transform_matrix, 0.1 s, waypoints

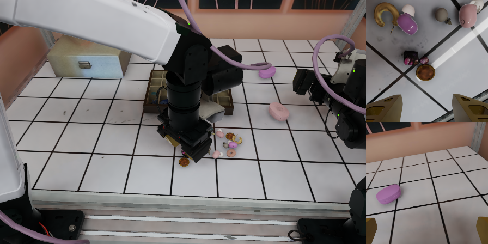R 362 -337 101, 97 -11 -22, -13 -98 -11, 93. L 160 13 59, 0 -1 -100, -67 -74 1, 41. Camera -151 4 468, 69 3 -72, 3 -100 -1
right matrix: 0.210 -0.135 0.968 0.362 -0.137 -0.985 -0.107 -0.337 0.968 -0.110 -0.225 0.101; gripper: 0.093
left matrix: 0.744 -0.668 0.002 0.160 -0.668 -0.744 -0.010 0.013 0.008 0.006 -1.000 0.059; gripper: 0.041

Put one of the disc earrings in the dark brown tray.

right matrix: 0.208 -0.134 0.969 0.362 -0.138 -0.985 -0.107 -0.337 0.968 -0.111 -0.224 0.101
left matrix: 0.755 -0.656 0.011 0.163 -0.656 -0.755 -0.009 0.014 0.014 -0.001 -1.000 0.050; gripper: 0.036
